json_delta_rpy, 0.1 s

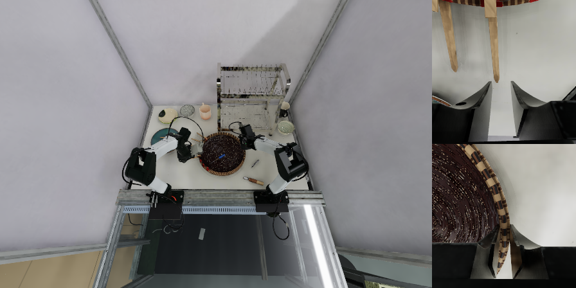R 327 -169 46, 52 10 -85, 21 -98 1, 14. L 229 221 52, 1 -19 -98, -97 -24 4, 27. Camera -190 -4 979, 50 2 -87, 1 -100 -2

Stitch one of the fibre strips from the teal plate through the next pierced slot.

{"right": {"grip": 0.00}, "left": {"position": {"x": 6.8, "y": 7.5, "z": 3.0}, "rotation": {"roll": -0.2, "pitch": 0.0, "yaw": -0.9}}}
